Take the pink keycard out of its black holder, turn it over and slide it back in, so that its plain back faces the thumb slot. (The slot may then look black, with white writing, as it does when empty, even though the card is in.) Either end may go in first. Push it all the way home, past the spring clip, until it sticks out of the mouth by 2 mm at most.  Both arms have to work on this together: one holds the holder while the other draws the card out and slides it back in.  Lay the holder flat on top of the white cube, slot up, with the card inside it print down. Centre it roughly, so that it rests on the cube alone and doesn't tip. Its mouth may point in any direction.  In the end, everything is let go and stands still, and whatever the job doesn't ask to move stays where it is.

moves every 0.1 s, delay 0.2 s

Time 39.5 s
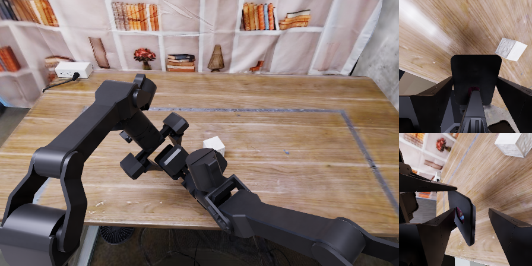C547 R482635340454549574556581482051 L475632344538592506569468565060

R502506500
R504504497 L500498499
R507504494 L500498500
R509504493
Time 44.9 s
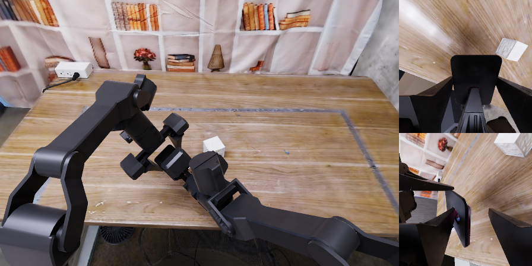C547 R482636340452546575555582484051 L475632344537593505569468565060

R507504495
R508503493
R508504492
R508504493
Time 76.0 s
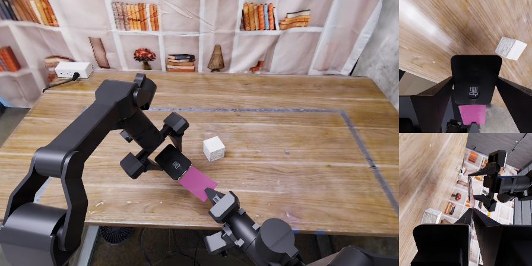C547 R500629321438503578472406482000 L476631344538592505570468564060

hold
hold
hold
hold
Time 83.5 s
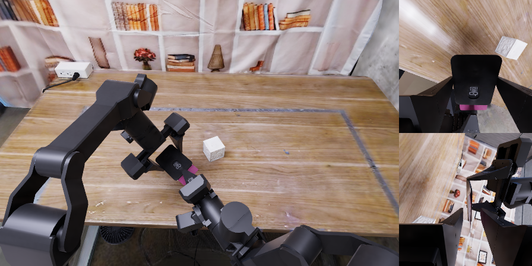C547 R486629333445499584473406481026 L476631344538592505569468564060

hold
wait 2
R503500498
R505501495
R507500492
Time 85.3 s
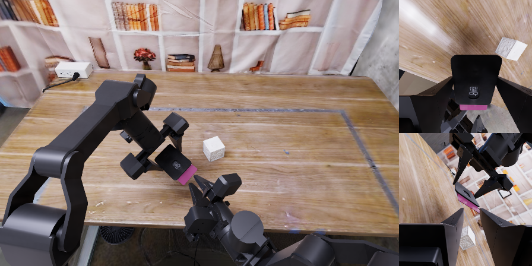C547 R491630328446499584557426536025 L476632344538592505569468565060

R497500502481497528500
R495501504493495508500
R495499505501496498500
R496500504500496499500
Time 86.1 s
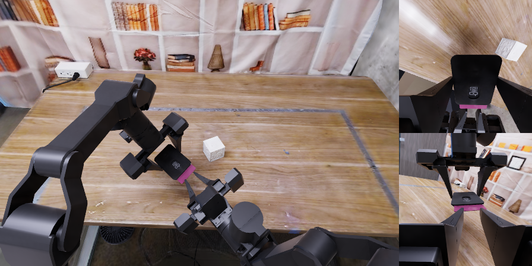C547 R489630331440501580575466557025 L475632344538592505569468565060

R496499503500497499500
R496499503500497499500
R496499503500497500500
R497500503
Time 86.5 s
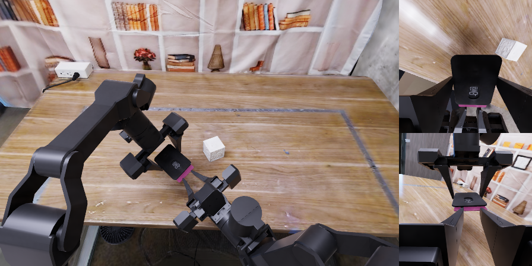C547 R487630332437502577572466560025 L475632344538592505569468565060

R497500503500497500500
R496499503500497499500
R496498503500497499500
R496498503500497499500
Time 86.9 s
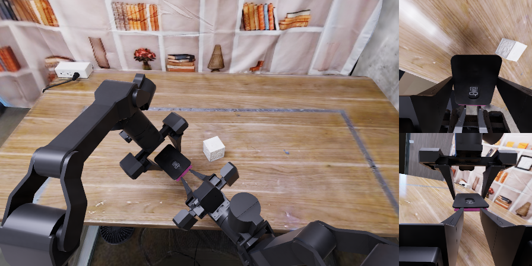C547 R486630333434503575570466563025 L475632344538592506569468565060

R497498503
R498499502
hold
hold
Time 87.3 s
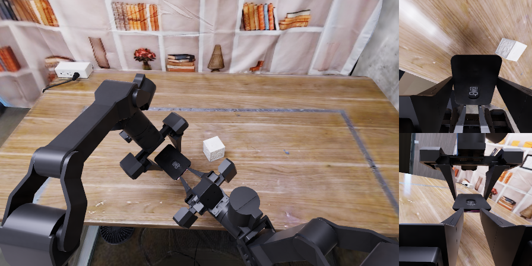C547 R485630334432504573568466565025 L475632344538592506569468565060

R499498501
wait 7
R501499499496501497540
R502499498493503493540
R500499497491504492540
R500500497492504493527
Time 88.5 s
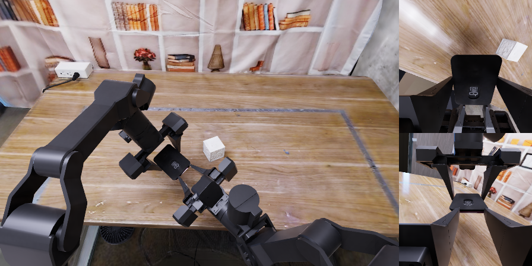C547 R486629334434509575568466565059 L475632344537593505570468564060

R502501497492504493513 L498499501
R503501498492504493500 L498500501
R502501498492504493500
R502501498493504494500
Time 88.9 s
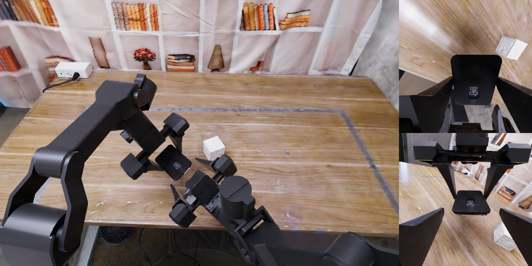C547 R485629333439524576567465565086 L476632344538592505569468564060

R500502501495503496500
R497502504497501497500
R496503505498501498500
R498504504498501498500
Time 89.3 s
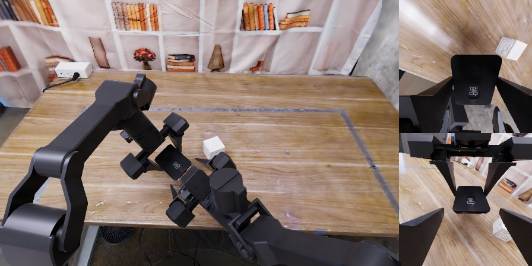C547 R485628333444532576568466565086 L476632344538592505569468564060

R498504504498501499500
R498503503498501499500
R498504502
R498502503498500499500
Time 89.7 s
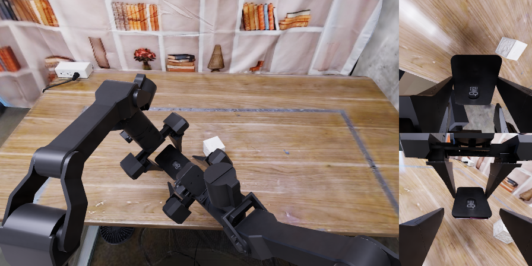C547 R484629335445534576568466565086 L476632344538592505569468564060

R499503503498500498500
R498504503
R498504503498501498500
R498504503
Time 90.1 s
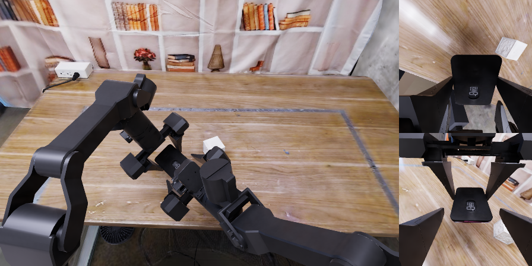C547 R482629336445536575568466565086 L476632344538592505569468564060

R498504503
R498504502498501499500
R498503503
R498503503498501499500
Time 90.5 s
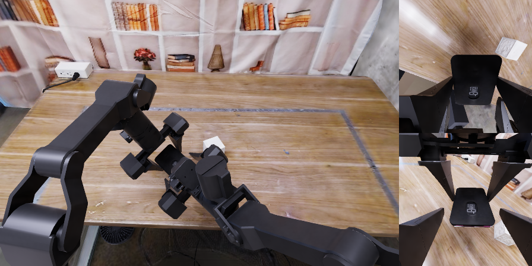C547 R481629338446538575568466565086 L476632344538592505569468564060

R500504501
R501504500
R501502500
R501502499
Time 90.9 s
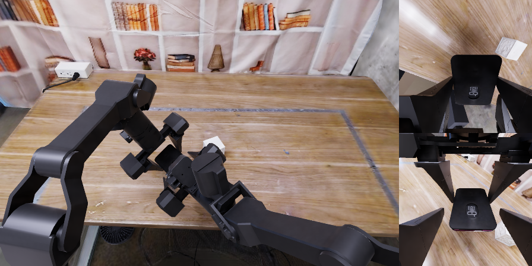C547 R481630339447539575568466565086 L476632344538592505569468564060

R501503499
R501502499
R501502500
hold
hold
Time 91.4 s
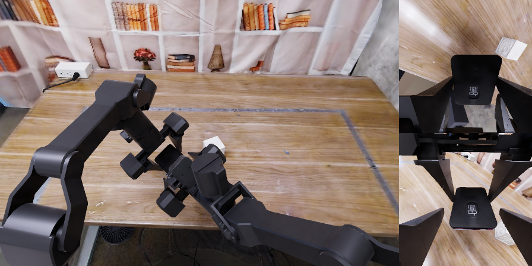C547 R481630338448540575568466565086 L476632344538592505569468564060

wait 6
R500500500500500500460
R501500500500500499460
R500500500500500500460
R501500501500500500460
R500500500500500500460
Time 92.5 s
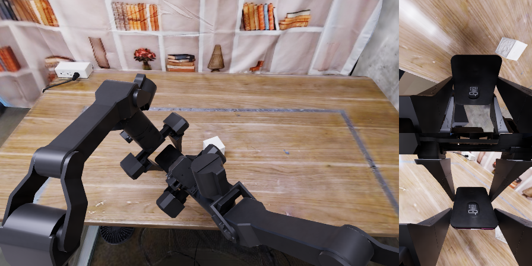C547 R481630338448540575568466565061 L476632344538592505569468565060

R500499500501500500460
hold
hold
hold
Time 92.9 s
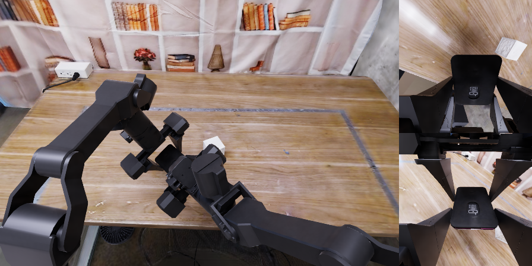C547 R481630338448540575568466565061 L476632344538592505569468564060

hold
hold
L500501500500500500527
L500499500500500500527
L500500500500500500526
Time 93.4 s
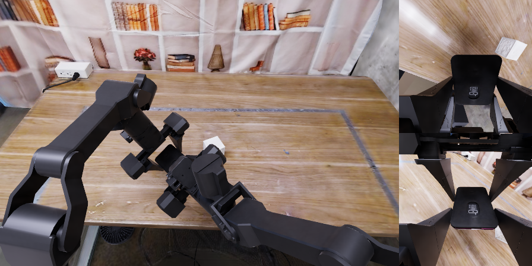C547 R481630338448540575568466565061 L476632344538592505569468564061

L500499500501500500505
hold
hold
hold
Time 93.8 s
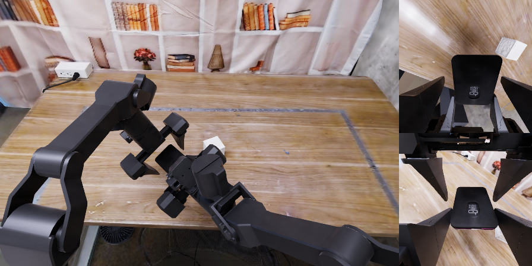C547 R481630338448540575568466565061 L476632344538592506569467564086

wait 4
L497495500
L495489499
L494487499
L494486499501501501500
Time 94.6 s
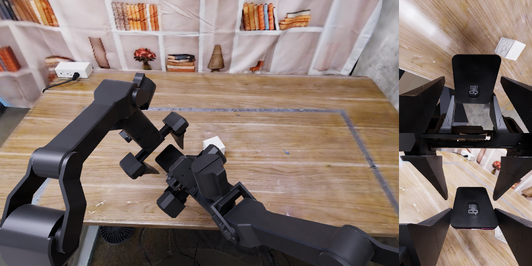C547 R481630338448540575568466565061 L475629344538592506569467565086

L494486499
L493486499502501500500
L494489499
R503503505499501501490 L496491499502501501500
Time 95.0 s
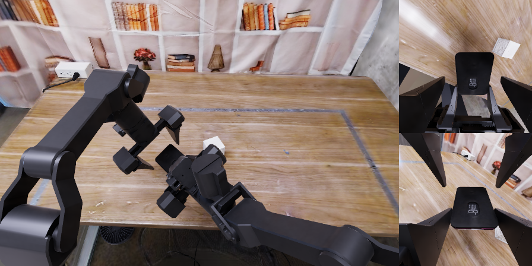C547 R481630338448540575568466565061 L472624343537592507570467563086

R507504510498502503490 L496493500503501501500
R508503513498502503490 L496493499504502501500
R508502513498502504490 L495494499504503502500
R508502513499502504490 L495493499504503502500
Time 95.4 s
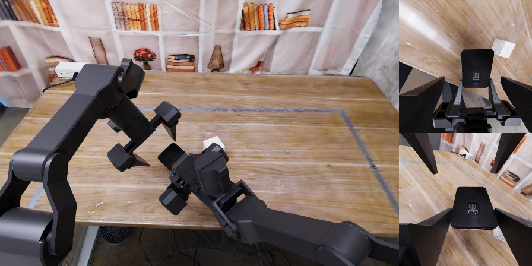C547 R483631342449540576570469564061 L471621343537592510571465561086

R507503512499503504490 L496493499503502501500
R507503512499503503490 L496493499503502501500
R505501508 L497496500
R505502508499501502490
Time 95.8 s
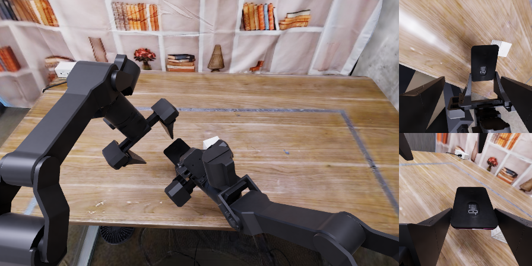C547 R486632346449539577574473562061 L469618343536592513574464557086

R507502510499501504490
R509503511498502504490
R509502511498502504490
R508502511499502504490
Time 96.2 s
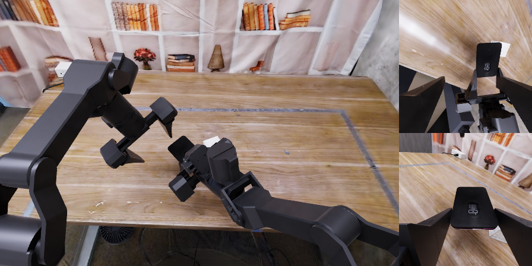C547 R489633350450538578576477560061 L468617343535592514574463556086

R508504511499502503490
R509504512498502503490
R506502508499502502490
R506502507499502503490
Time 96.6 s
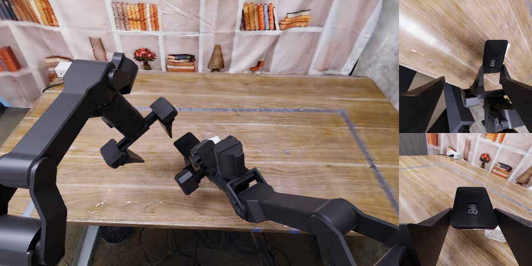C547 R493635354451537579579482558061 L468617343535592514574463556086

R507503508499502503490
R510503510499502503490
R511503511499502504490
R510503511499502504490
